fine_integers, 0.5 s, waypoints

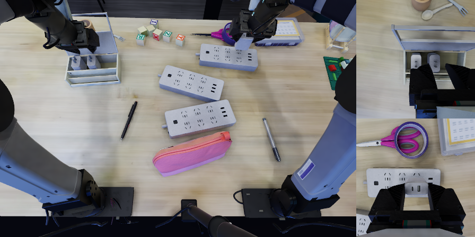R 505 -192 100, 45 -7 -89, -9 -100 3, 48. L 441 331 99, 43 7 -90, 13 -99 -1, 41. Camera 16 41 522, 40 -2 -91, 1 -100 3
50548,-19225,10041,30050,-1307,7234,4824,44055,33053,9932,-30194,-2008,-6856,4098

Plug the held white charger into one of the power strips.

51104,-19450,8942,30177,-1639,6949,2974,44055,33053,9931,-30269,-2011,-6836,4054
